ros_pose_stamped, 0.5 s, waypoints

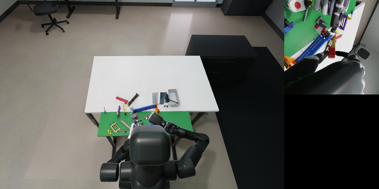R 391 -27 201, 58 54 -61, 9 70 71, 13, tips 3 95 165, 2 130 184, -10 96 122, -27 101 119, -48 106 117. L 367 12 170, 38 -79 47, 91 23 -34, 22, tips -4 103 163, -3 146 171, 7 110 114, 24 113 115, 42 111 114. Camera -88 40 1249, 56 -3 -83, -4 -100 1
right_pose: {position: {x: 0.3905, y: -0.0271, z: 0.2006}, orientation: {x: 0.156, y: 0.883, z: 0.354, w: 0.264}}
right_gripper: {position: 0.0132}
right_thumb: {thumb_x: 0.0025, thumb_y: 0.0948, thumb_z: 0.1650}
right_index: {index_x: 0.0015, index_y: 0.1296, index_z: 0.1836}
right_middle: {middle_x: -0.0104, middle_y: 0.0959, middle_z: 0.1216}
right_ring: {ring_x: -0.0273, ring_y: 0.1012, ring_z: 0.1193}
right_little: {little_x: -0.0478, little_y: 0.1059, little_z: 0.1175}
left_pose: {position: {x: 0.3672, y: 0.0117, z: 0.1696}, orientation: {x: 0.181, y: 0.480, z: -0.591, w: 0.622}}
left_gripper: {position: 0.0216}
left_thumb: {thumb_x: -0.0044, thumb_y: 0.1033, thumb_z: 0.1633}
left_index: {index_x: -0.0030, index_y: 0.1456, index_z: 0.1714}
left_middle: {middle_x: 0.0066, middle_y: 0.1097, middle_z: 0.1142}
left_ring: {ring_x: 0.0243, ring_y: 0.1125, ring_z: 0.1154}
left_little: {little_x: 0.0423, little_y: 0.1106, little_z: 0.1136}

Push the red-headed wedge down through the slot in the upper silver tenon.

right_pose: {position: {x: 0.3893, y: -0.0270, z: 0.1977}, orientation: {x: 0.156, y: 0.884, z: 0.352, w: 0.265}}
right_gripper: {position: 0.0000}
right_thumb: {thumb_x: 0.0025, thumb_y: 0.0946, thumb_z: 0.1651}
left_pose: {position: {x: 0.3766, y: 0.0152, z: 0.1708}, orientation: {x: 0.271, y: 0.425, z: -0.570, w: 0.650}}
left_gripper: {position: 0.0198}
left_thumb: {thumb_x: -0.0044, thumb_y: 0.1041, thumb_z: 0.1630}
